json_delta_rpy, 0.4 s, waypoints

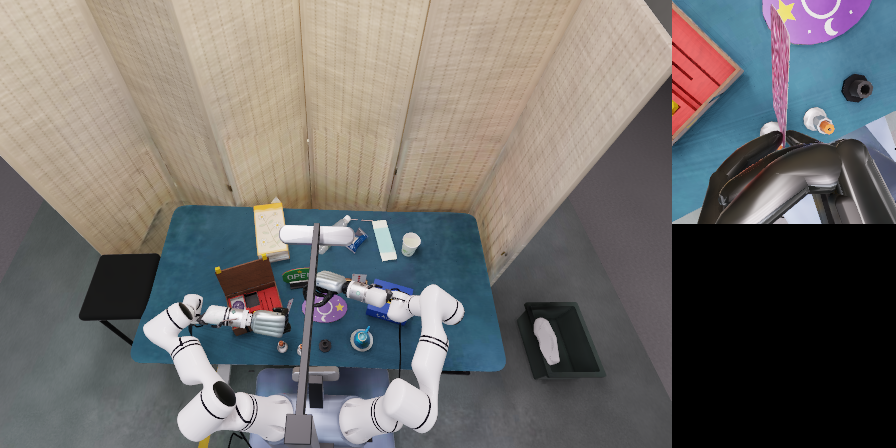R 360 34 215, -65 66 -38, 65 74 16, 24, tips -22 103 112, -42 123 137, -43 79 93, -54 79 74, -68 84 61. L 317 124 154, 16 -25 -96, -41 -90 16, 1, tips 25 101 108, 51 106 129, 49 78 87, 63 78 74, 72 83 55. Camera -123 -33 1402, 56 -2 -83, 0 -100 2

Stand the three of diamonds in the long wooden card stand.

{"right": {"position": {"x": -9.7, "y": 3.8, "z": -4.4}, "rotation": {"roll": -0.5, "pitch": 0.0, "yaw": 2.1}, "grip": 0.30, "thumb": {"thumb_x": 0.3, "thumb_y": 0.4, "thumb_z": -0.8}, "index": {"index_x": 0.0, "index_y": -0.1, "index_z": 0.0}, "middle": {"middle_x": 0.0, "middle_y": 0.0, "middle_z": -0.1}, "ring": {"ring_x": 0.1, "ring_y": 0.0, "ring_z": -0.1}}, "left": {"position": {"x": -21.2, "y": -20.3, "z": 11.1}, "rotation": {"roll": -2.8, "pitch": -5.7, "yaw": -9.4}, "grip": 0.00, "thumb": {"thumb_x": 0.2, "thumb_y": -0.1, "thumb_z": 0.3}, "index": {"index_x": 0.0, "index_y": 0.2, "index_z": 0.1}}}
